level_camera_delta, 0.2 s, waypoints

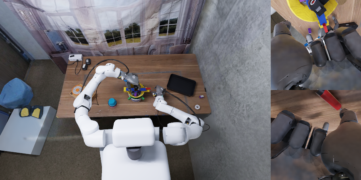R 170 1287 655, -26 94 23, -65 0 -76, 38, tips -52 -145 231, -51 -193 233, -17 -148 130, 6 -146 128, 25 -145 122. L -15 1092 564, 0 100 0, 95 0 33, 46, tips -82 139 220, -84 196 220, -37 148 124, -17 150 123, 3 155 118. Camera 1335, -1 89 46, 100 1 0

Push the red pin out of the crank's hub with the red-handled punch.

R498502493499499500499i500500500 L500500500
